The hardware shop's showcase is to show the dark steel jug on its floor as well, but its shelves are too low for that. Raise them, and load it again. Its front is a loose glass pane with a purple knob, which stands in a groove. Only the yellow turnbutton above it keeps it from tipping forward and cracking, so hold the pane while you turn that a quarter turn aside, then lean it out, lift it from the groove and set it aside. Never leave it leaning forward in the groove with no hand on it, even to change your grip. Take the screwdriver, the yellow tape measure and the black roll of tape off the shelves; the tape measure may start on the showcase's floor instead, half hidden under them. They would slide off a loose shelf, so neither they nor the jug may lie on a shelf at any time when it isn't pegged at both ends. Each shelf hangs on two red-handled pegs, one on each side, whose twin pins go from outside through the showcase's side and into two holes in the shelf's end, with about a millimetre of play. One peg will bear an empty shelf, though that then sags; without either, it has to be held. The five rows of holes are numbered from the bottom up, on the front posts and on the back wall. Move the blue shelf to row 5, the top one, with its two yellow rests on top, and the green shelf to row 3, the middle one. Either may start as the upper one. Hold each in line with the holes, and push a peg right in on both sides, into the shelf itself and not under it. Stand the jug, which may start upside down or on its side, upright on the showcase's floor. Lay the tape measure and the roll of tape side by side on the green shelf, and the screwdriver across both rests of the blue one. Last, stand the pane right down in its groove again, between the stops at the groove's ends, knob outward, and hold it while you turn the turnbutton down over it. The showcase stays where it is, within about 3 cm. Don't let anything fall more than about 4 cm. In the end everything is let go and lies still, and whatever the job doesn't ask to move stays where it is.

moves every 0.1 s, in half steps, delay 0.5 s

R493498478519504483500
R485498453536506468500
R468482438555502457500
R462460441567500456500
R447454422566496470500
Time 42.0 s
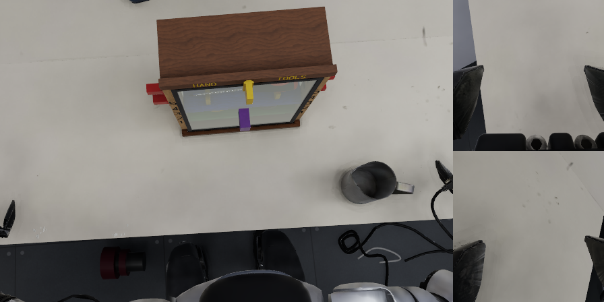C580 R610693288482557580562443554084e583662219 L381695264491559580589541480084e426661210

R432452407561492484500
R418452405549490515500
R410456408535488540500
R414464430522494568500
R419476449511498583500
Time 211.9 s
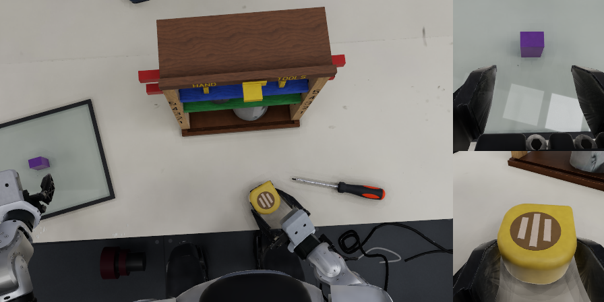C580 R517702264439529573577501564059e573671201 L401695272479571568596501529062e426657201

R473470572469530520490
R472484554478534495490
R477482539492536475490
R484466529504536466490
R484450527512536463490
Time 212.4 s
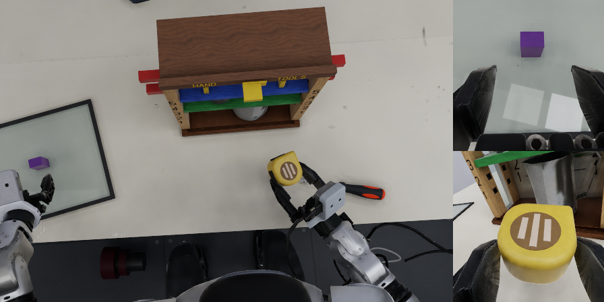C580 R523685280443511581580530552059e575672207 L401695272479571568596501529062e426657201

R486444523514532465490
R487446521514530467490
R491456517512524473490
R491464515510520477490e450500563
R495476512505514482490e465496542
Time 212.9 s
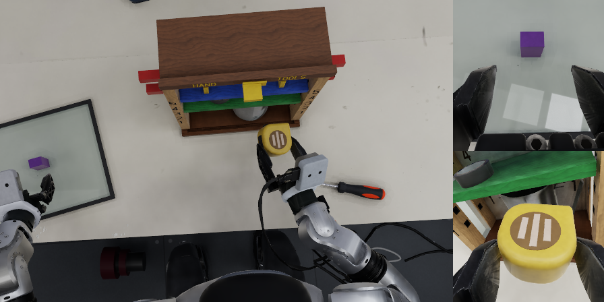C580 R518680290467521592593524528059e568681221 L401695272479571568596501529062e426657201

R497484510505508488490
R500492504502504494490
R502492504
R500492504
R498490504
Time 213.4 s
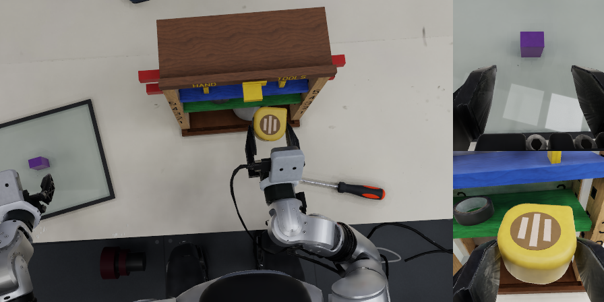C580 R514668294490516598600502510059e555685237 L401695272479571568596501529062e426657201

R500490504
R500490504
R500494504
R500496504
hold
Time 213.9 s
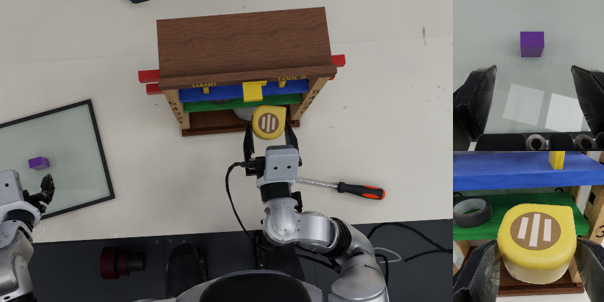C580 R514669294492517598600500508059e553685239 L401695272479571568596501529062e426657201

hold
hold
R501498518
R498500534
R495502546
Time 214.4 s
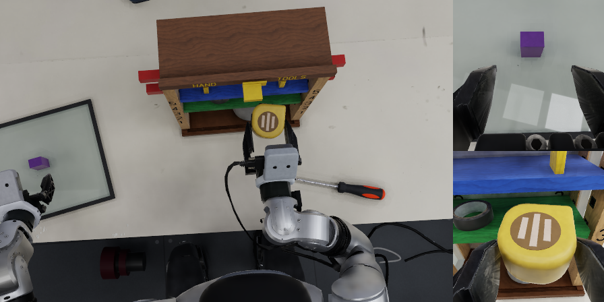C580 R514668294492516598600500508059e552684240 L401695272479571568596501529062e426657201

R497504548
R499504544
R499502542
R499500540
R499500540
R502500538
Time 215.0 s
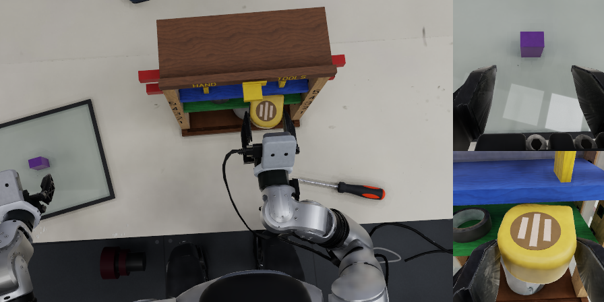C580 R513668301492516598600499508059e552683243 L401695272479571568596501529062e426657201

R502498536
R502498526
R503498518
R501498510
R502496506
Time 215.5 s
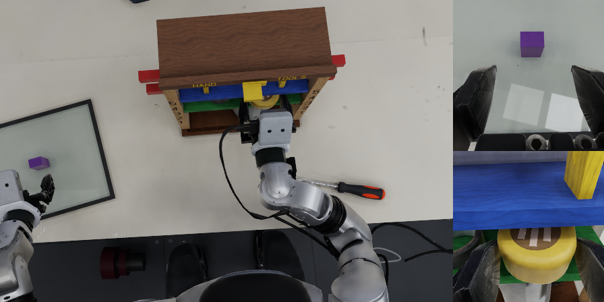C580 R512669310492517598600499508059e551681247 L401695272479571568596501529062e426657201

R502494504
R502494502
R502494502
R500494502
R502496502
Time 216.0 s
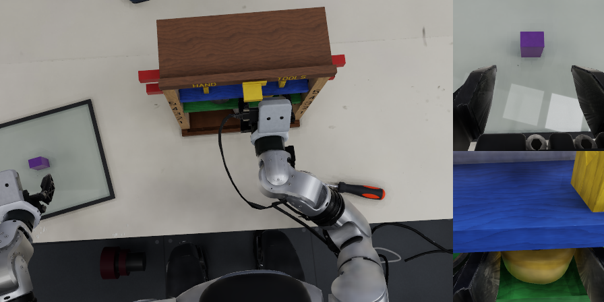C580 R513670313493517598600500508059e551680248 L401695272479571568596501529062e426657201

R502496502
hold
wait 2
R500500500500500498514
R500500500500500498513
R501500492500500500510
